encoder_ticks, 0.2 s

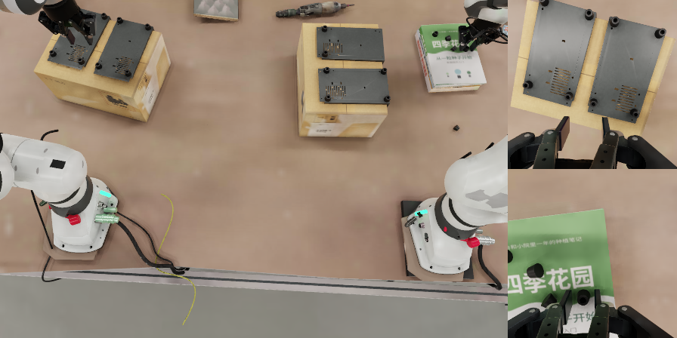R joints -9 28 -4 -114 3 141 -15, 588 -661 67, -1 0 -100, 2 -100 0, 32. L joints -9 -30 5 -148 3 118 -6, 378 509 294, 0 0 -100, 2 -100 0, 44. Camera -278 22 1205, 33 1 -94, 5 -100 1
1948,2362,1997,749,2088,3651,1877,32,1945,1711,2104,366,2085,3389,1976,44

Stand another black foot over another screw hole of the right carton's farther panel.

1948,2362,1997,749,2088,3650,1877,0,1945,1711,2104,366,2085,3389,1976,44
